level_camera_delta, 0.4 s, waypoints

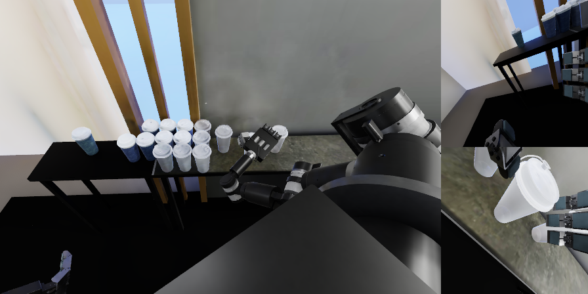R 155 746 724, -19 91 37, -97 -11 -23, 79, tips -109 -50 141, -140 -149 136, -107 -160 138, -82 -179 131. L -623 786 129, -75 34 57, 61 3 79, 114, tips -112 41 144, -162 176 129, -136 197 130, -109 215 121. Base. Head -34 47. Camera 880, 0 73 68, 100 0 0

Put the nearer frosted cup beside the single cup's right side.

R498496500500500500498t500500500i500500499m501501500r501501500 L500500500500500500500m500500500r500499500 B500500500 E501500
